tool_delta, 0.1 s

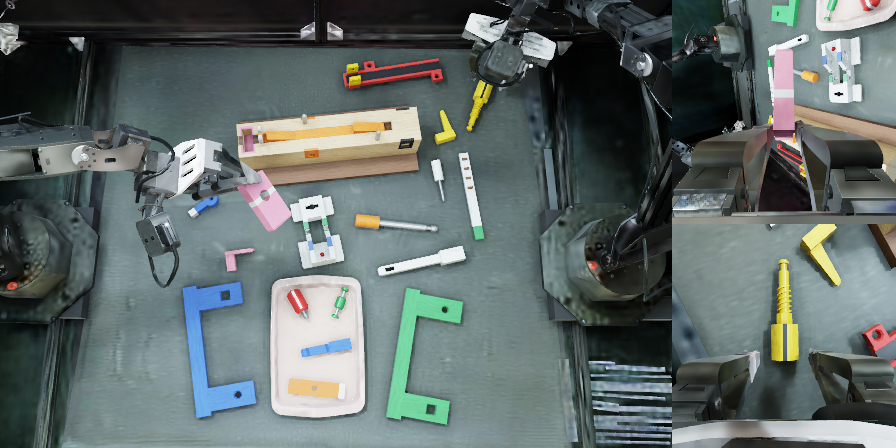R 288 959 516, -14 94 -31, -92 -1 38, 43. L -109 765 257, 79 61 -2, -61 79 1, 16. Camera 993, 1 97 25, 100 -1 0

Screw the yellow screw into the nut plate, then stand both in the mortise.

R500500511501500499501 L498500502500500499484
